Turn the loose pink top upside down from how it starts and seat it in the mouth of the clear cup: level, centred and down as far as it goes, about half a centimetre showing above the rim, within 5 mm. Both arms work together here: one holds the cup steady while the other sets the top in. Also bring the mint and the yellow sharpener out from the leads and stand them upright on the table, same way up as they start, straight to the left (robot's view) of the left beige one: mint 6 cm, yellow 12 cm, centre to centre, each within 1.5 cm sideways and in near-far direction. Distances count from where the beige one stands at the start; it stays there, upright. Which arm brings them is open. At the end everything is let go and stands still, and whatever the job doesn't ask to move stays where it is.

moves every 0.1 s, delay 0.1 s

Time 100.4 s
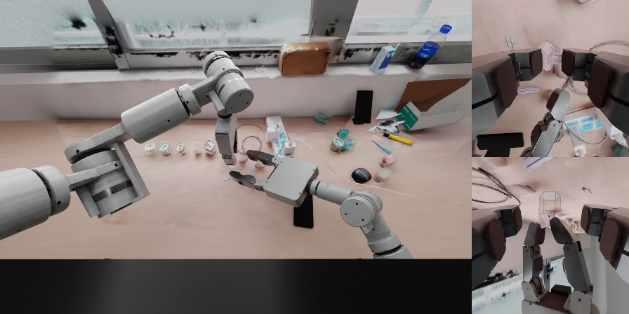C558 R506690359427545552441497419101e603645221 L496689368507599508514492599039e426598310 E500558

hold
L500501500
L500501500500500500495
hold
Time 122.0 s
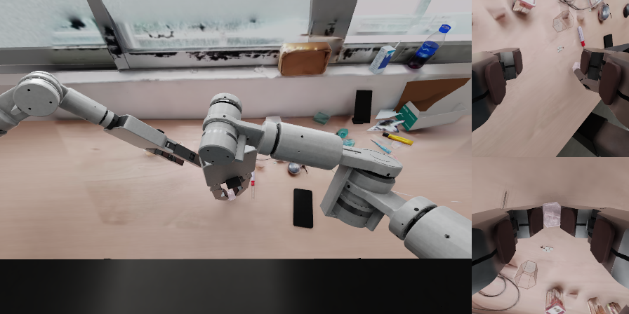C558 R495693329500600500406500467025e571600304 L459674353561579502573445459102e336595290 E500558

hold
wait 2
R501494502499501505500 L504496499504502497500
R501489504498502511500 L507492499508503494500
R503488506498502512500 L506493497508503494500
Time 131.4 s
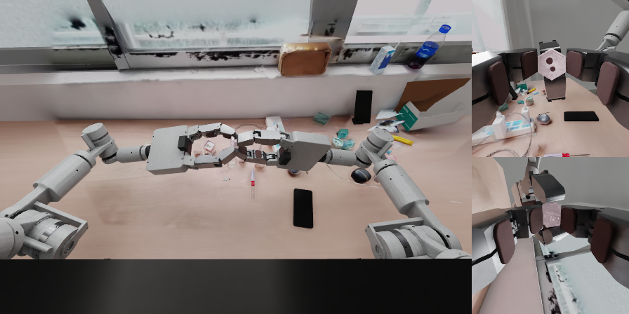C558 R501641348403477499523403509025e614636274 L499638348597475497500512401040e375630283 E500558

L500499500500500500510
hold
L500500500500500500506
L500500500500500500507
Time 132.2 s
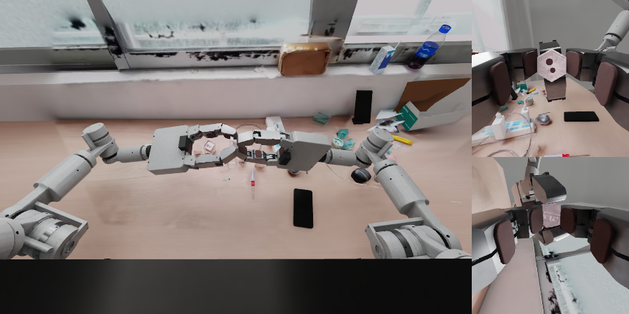C558 R501641348403477499523403509025e614636274 L500638348597475496500513401038e375630283 E500558

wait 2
L500499500500500500528
L501499500500500500528
L499500500500500500527
L498500500500500500519
L498500500500500500528
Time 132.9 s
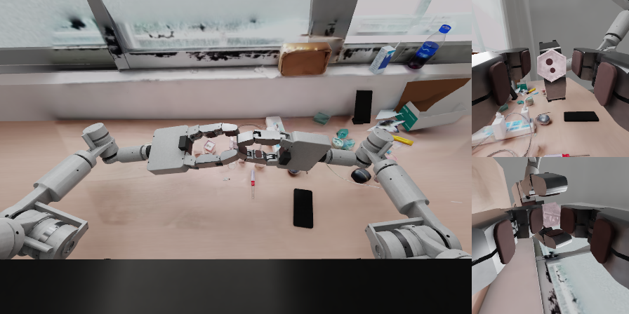C558 R501641348403477499523403509025e614636274 L499638348597475496500512401078e375630283 E500558

L498500500500500500522
L498500500500500500508
L498500500
L498500501
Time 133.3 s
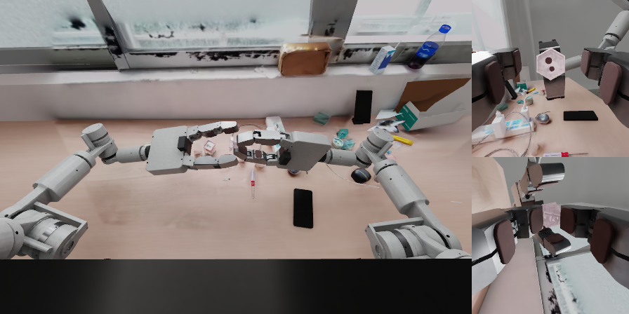C558 R501641348403477499523403509025e614636274 L498638348597475496499512401099e375630283 E500558

L498500501
L497500500
L497500500
L499500500500500500505
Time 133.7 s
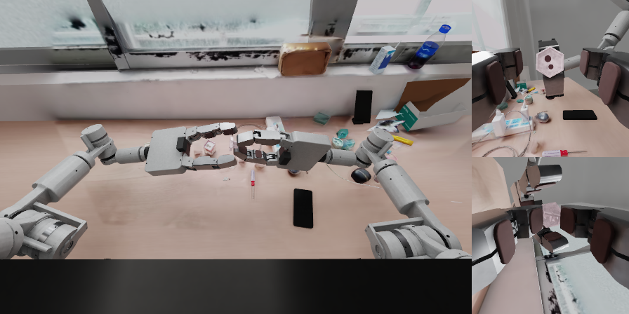C558 R501641348403477499523403509025e614636274 L497639348597475496499512401102e374630283 E500558

hold
hold
hold
hold
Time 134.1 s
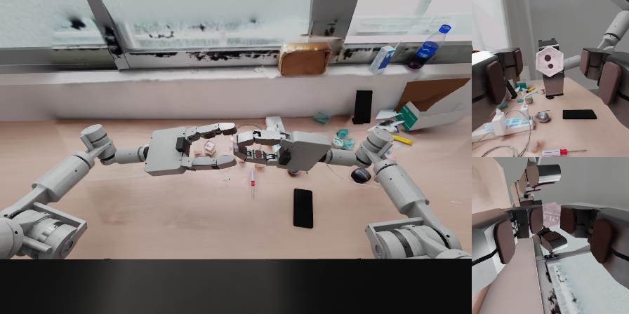C558 R501641348403477499523403509025e614636274 L497639348597475497499512401101e375629283 E500558

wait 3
L499499501500500498500
L498499501500500497500
L499498502500501496500
L498498502501501495500
L499496503501500495500
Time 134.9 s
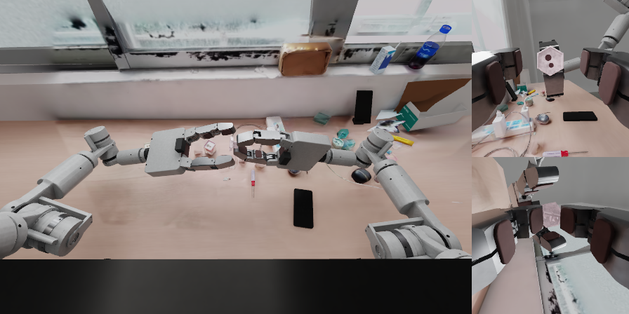C558 R501641348403477499523403509025e614636274 L496639348595470496499513401102e379626288 E500558

L499496502501500495500
L500497501e516482522
L501495502
hold
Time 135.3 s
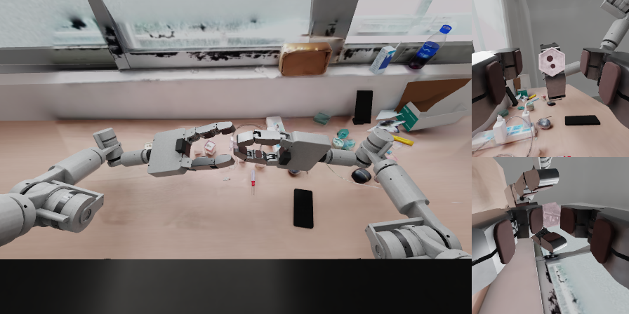C558 R501641348403477499523403509025e614636274 L496639349594467495500514401102e385621296 E500558

hold
hold
hold
hold
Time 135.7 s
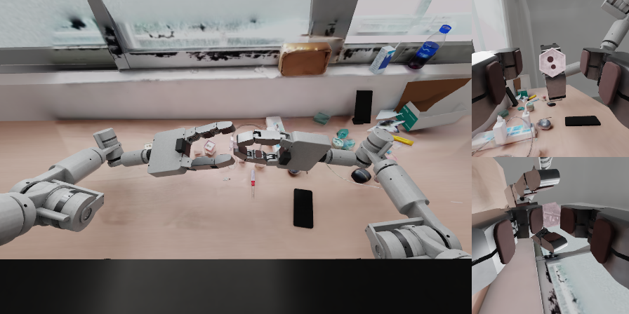C558 R501641348403477499523403509025e614636274 L496639349594467495500514401102e385621296 E500558

hold
L501500500500500500487
L502499499500500500487
L501499499500501500493
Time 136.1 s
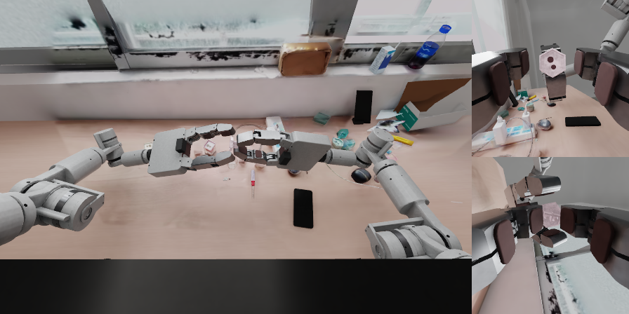C558 R501641348403477499523403509025e614636274 L496638349594466495500514401086e385621296 E500558

L500499499500500500494
Le497505494
hold
L500501499500500501506
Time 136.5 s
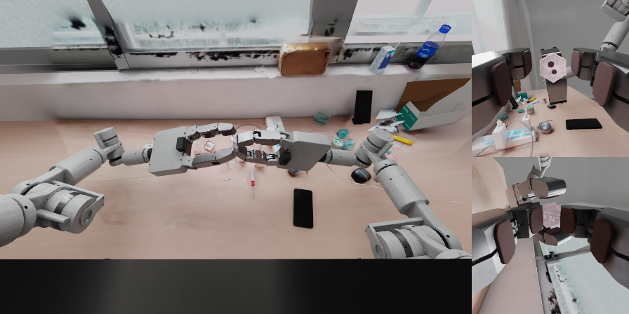C558 R501641348403477499523403509025e614636274 L496637348594466495500514401079e385622295 E500558

hold
Le503496504
Le504495506
Le506497503
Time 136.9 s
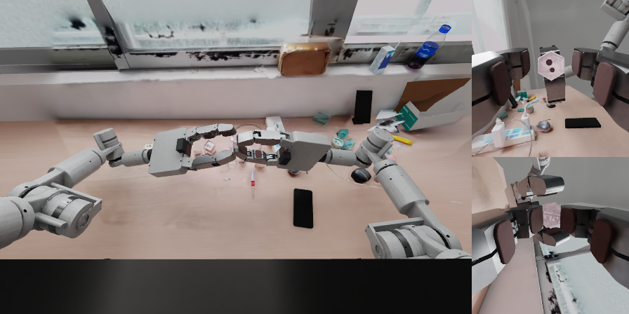C558 R501641348403477499523403509025e614636274 L496638348594467495500514401071e383622295 E500558

L500499500500500500506e507498503
Le507497504
Le507497504
L500500500500500500508e507497504
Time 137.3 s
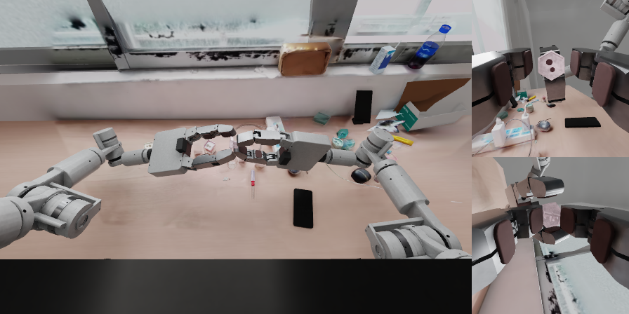C558 R501641348403477499523403509025e614636274 L496638348594467495500514401078e383622295 E500558

Le508497504
Le507497503
L500500500500500500506e507497503
Le507497503
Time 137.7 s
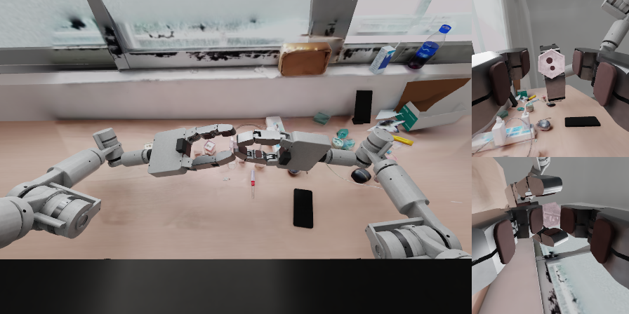C558 R501641348403477499523403509025e614636274 L496639348594467495500513401072e383622295 E500558

Le507498503
Le506498503
Le506498503
L500500500500501500507e506498503
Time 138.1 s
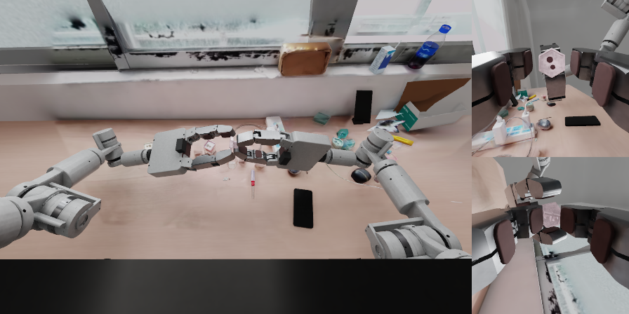C558 R501641348403477499523403509025e614636274 L496639348594467495500514401078e383622295 E500558

Le506498503
L501496502e501500499
L500499500500500500507e497501498
Le498500499
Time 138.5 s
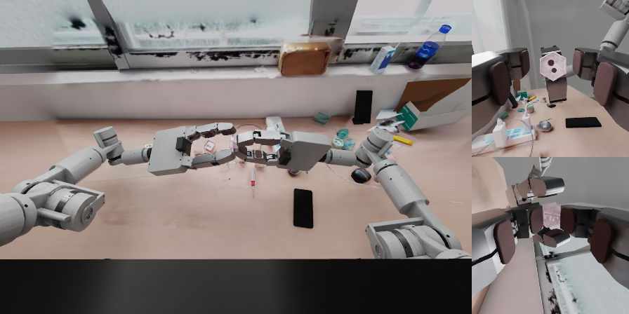C558 R501641348403477499523403509025e614636274 L496637349594466495499514401076e385621296 E500558

L500501498
L500500500500500500505
hold
L500499500500500500505
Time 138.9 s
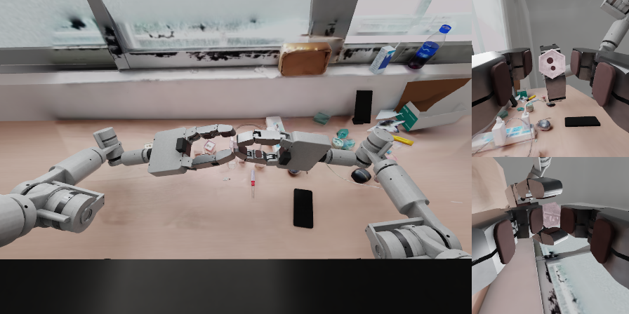C558 R501641348403477499523403509025e614636274 L496639349594467495499514401075e385622295 E500558

hold
hold
L500500500500500500508
hold
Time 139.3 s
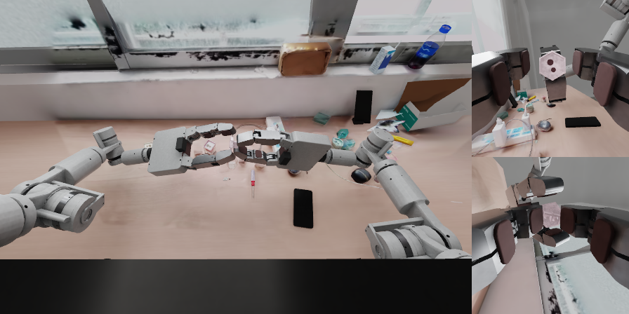C558 R501641348403477499523403509025e614636274 L496638349594467495499514401074e385622295 E500558

hold
L500500500500500500508
hold
hold
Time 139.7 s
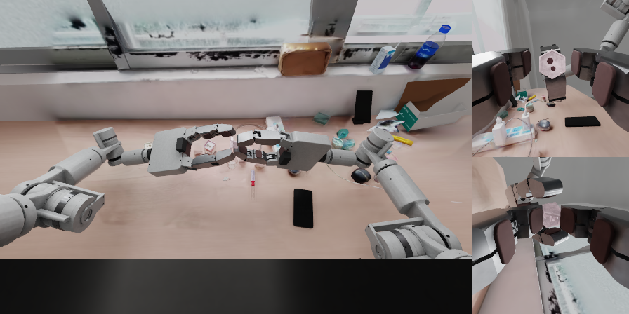C558 R501641348403477499523403509025e614636274 L496638349594467495499514401074e385622295 E500558

L500499500500500500505
hold
hold
hold
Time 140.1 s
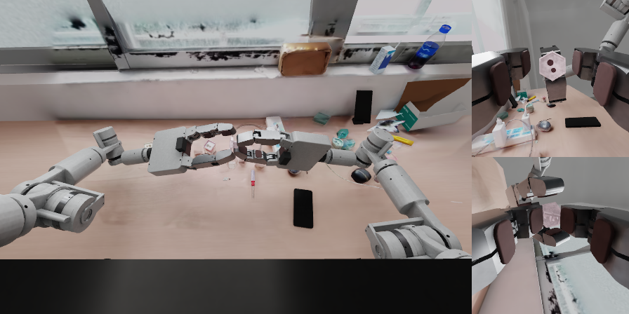C558 R501641348403477499523403509025e614636274 L496638349594467494499514401077e385622295 E500558

hold
L500500500500500500496
L500500500500500500492
hold
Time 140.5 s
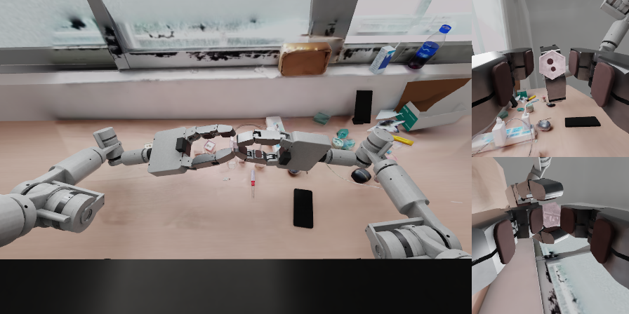C558 R501641348403477499523403509025e614636274 L496638349594467495499514401064e385622295 E500558

L500499500500500500506
L500500500
hold
L501500500500500500507
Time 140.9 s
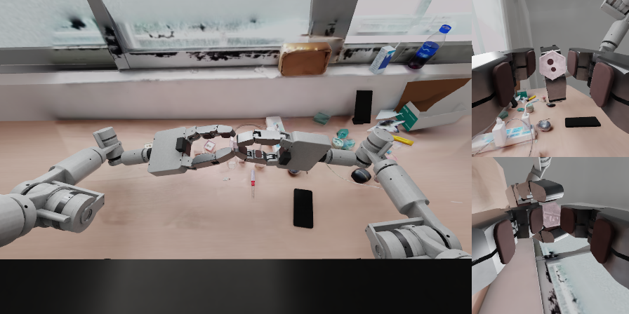C558 R501641348403477499523403509025e614636274 L496638349594467495499514401069e385622295 E500558

hold
hold
L500499500500500500508
hold
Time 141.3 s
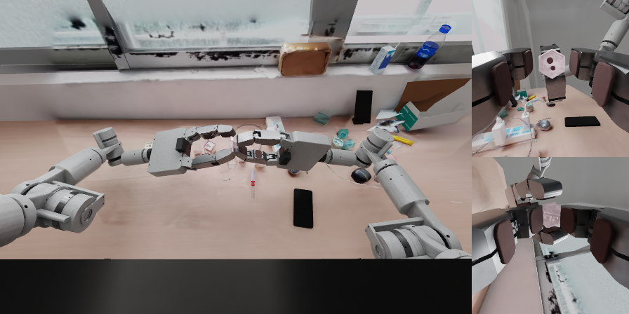C558 R501641348403477499523403509025e614636274 L496638349594467494499514401064e385622295 E500558

hold
L500500500499500500508
hold
hold
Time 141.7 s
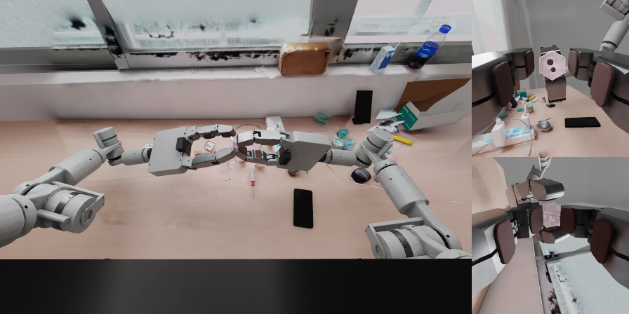C558 R501641348403477499523403509025e614636274 L496638348594467494499514401062e385622295 E500558

L500499500500500500508
hold
hold
L500500500500500500505
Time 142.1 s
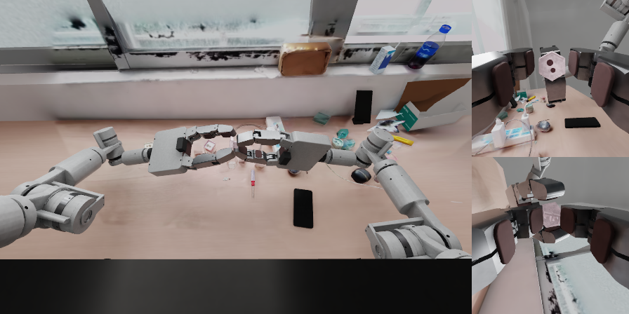C558 R501641348403477499523403509025e614636274 L496638348594467494499514401069e385622295 E500558

hold
hold
hold
hold
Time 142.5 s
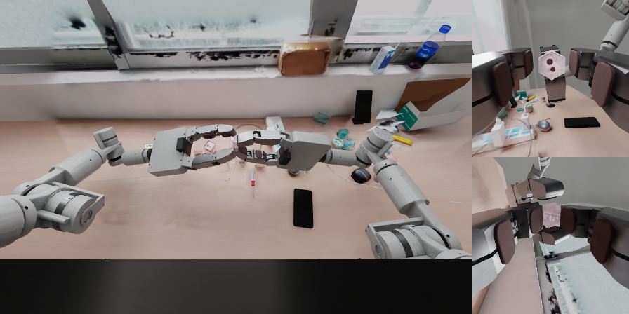C558 R501641348403477499523403509025e614636274 L496638348594467495499513401061e385622295 E500558

L500500500500500500506
hold
hold
L500499500500500500507
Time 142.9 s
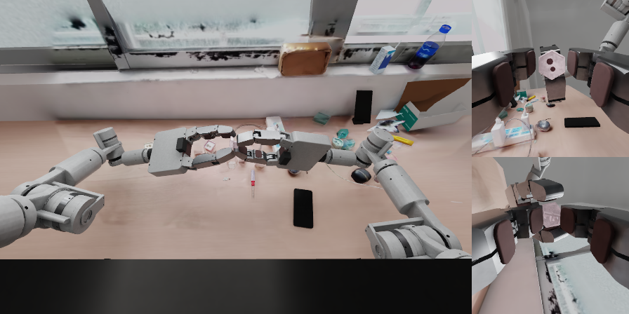C558 R501641348403477499523403509025e614636274 L496638348594467495499513401069e385622295 E500558

hold
hold
L500500500500500500508
hold
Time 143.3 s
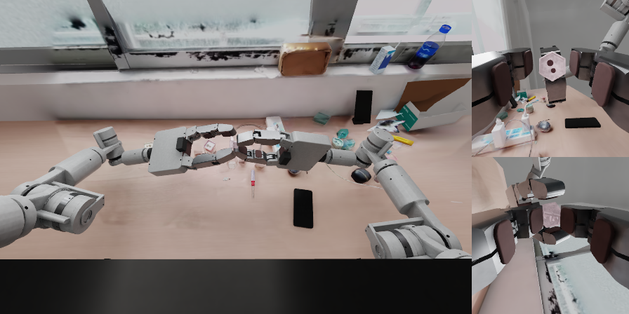C558 R501641348403477499523403509025e614636274 L496638349594467495499514401065e385622295 E500558

hold
L500499500500500500508
hold
hold
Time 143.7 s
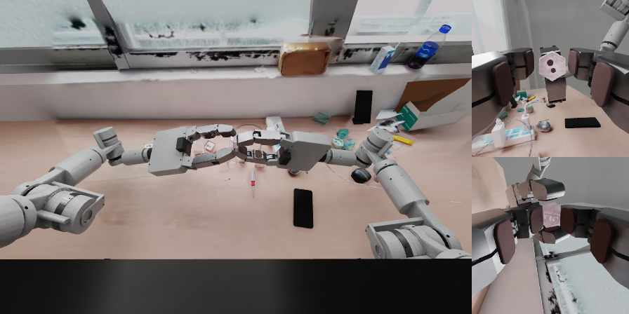C558 R501641348403477499523403509025e614636274 L496637349594466494499514401063e385622295 E500558

L500500500500500500508
hold
hold
L500500500500500500506
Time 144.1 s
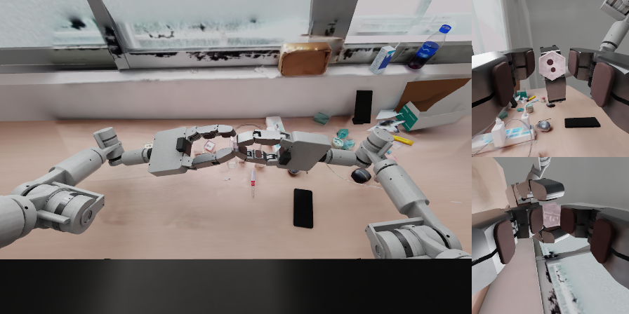C558 R501641348403477499523403509025e614636274 L496638349594467495499514401069e385622295 E500558

hold
hold
L500500500500500500505
L500500500500500500496
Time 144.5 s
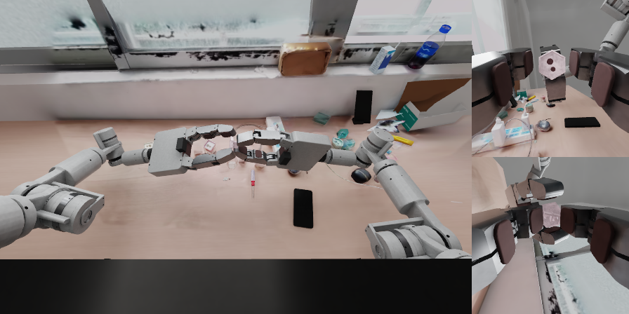C558 R501641348403477499523403509025e614636274 L496638348594467495499513401065e385622295 E500558

hold
L500499500500500500509
hold
L500500499500500500506
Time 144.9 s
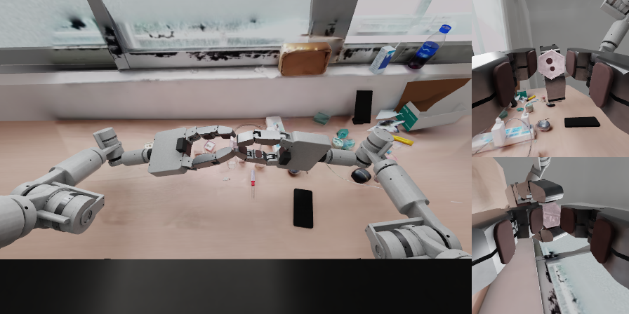C558 R501641348403477499523403509025e614636274 L496638348594467495499514401063e385622295 E500558

hold
hold
L500499500500500500506
hold
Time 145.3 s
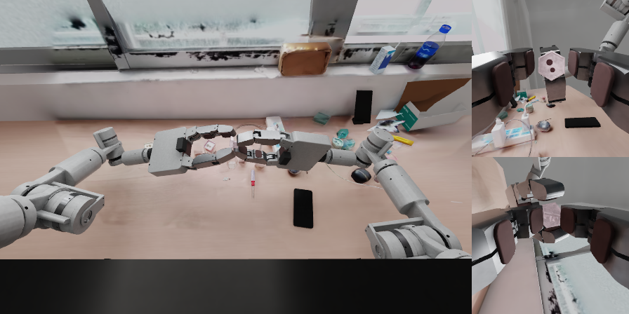C558 R501641348403477499523403509025e614636274 L496638348594466494499514401062e385622295 E500558

Le500497503
L500500500500500500508e500496504
hold
hold
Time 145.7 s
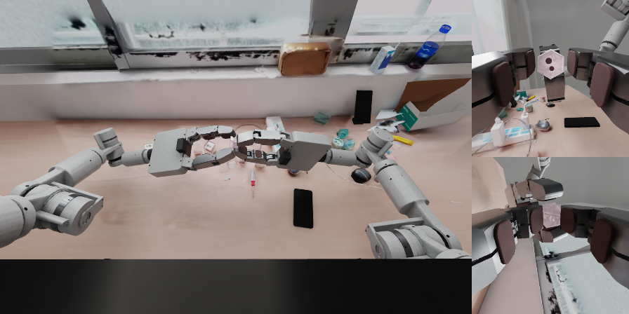C558 R501641348403477499523403509025e614636274 L496638348594467495499513401059e384622295 E500558

L500499500500500500508
hold
hold
L500500501500500500509
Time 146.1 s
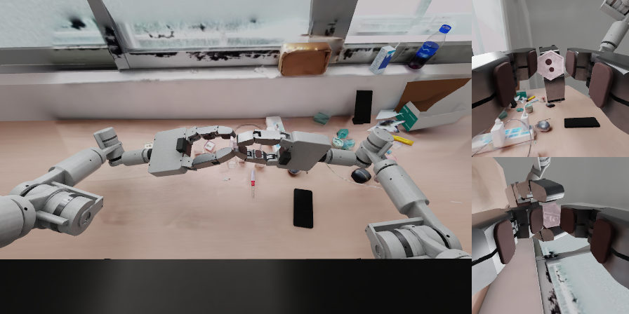C558 R501641348403477499523403509025e614636274 L497638348594467494499514401059e384622295 E500558

hold
hold
L500500500500500500508
hold
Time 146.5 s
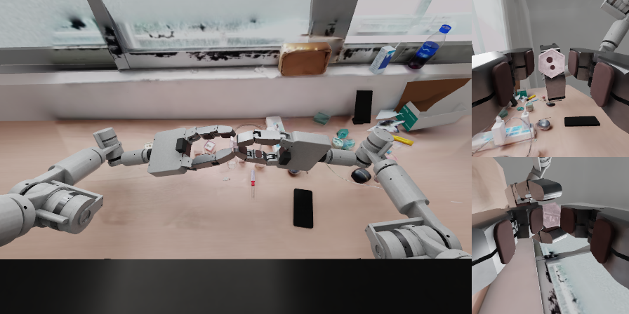C558 R501641348403477499523403509025e614636274 L496639349594467495499513401062e384621296 E500558

hold
L500499500500500500508
hold
hold
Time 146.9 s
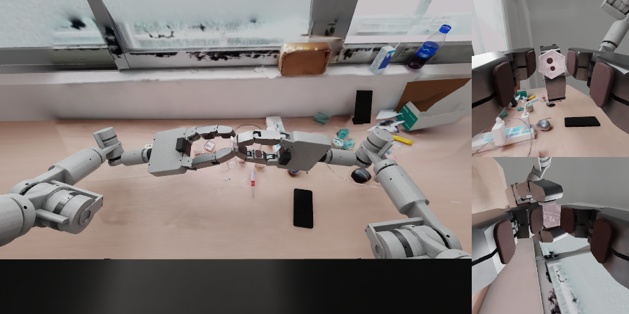C558 R501641348403477499523403509025e614636274 L496637349594466495499514401056e384621296 E500558

L500500500500500500509
hold
hold
L500500500500500500507
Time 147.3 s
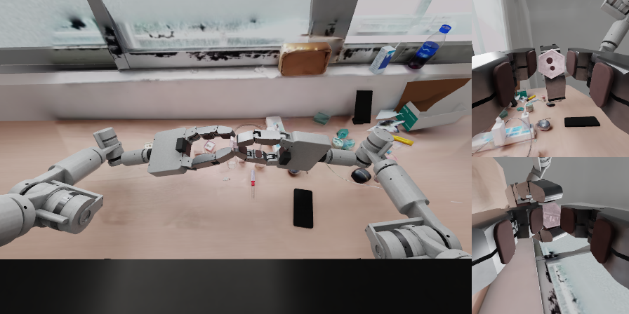C558 R501641348403477499523403509025e614636274 L496638349594467495499513401064e384621296 E500558

hold
hold
L500499500500500500507
hold
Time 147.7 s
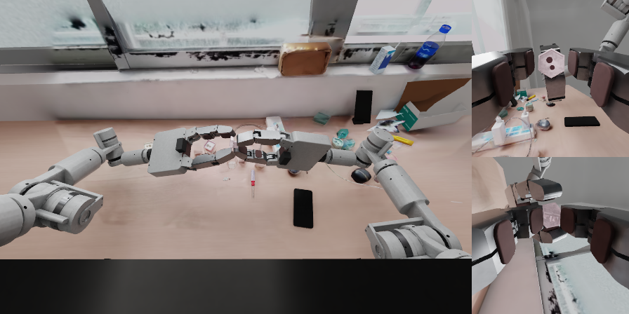C558 R501641348403477499523403509025e614636274 L496638348594467495499513401061e384621296 E500558

hold
L500500500500500500507
hold
hold
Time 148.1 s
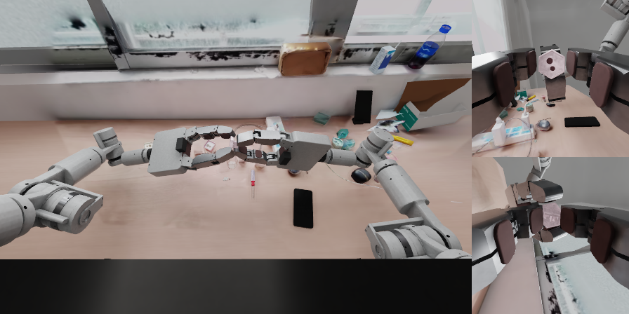C558 R501641348403477499523403509025e614636274 L496638349594467495499513401058e384621296 E500558

L500499500500500500506
hold
hold
L500500500500500500505
